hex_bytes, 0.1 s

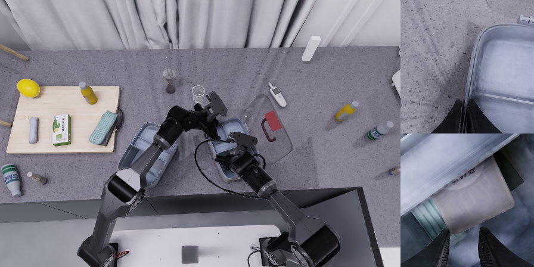R 152 955 284, -1 95 31, 96 9 -27, 25. L 92 924 422, 52 80 29, 48 0 -88, 5. Camera 1013, 3 92 38, 100 -4 0

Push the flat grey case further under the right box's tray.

82A80A80F7E58127F6C27800800800800800800FFF
